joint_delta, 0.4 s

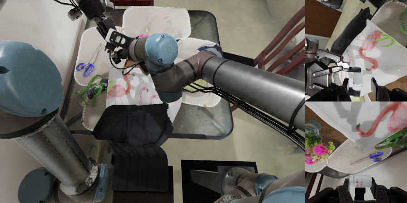R joints 121 -75 109 -172 -80 -8, 504 148 264, 54 54 -64, -71 71 0, 44. L joints -85 -115 -69 -124 65 59, 522 166 280, -51 -49 -71, 49 51 -70, 46. Camera 74 5 760, 39 1 -92, 3 -100 0

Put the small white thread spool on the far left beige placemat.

R500500500500500500460 L500510491502492511501
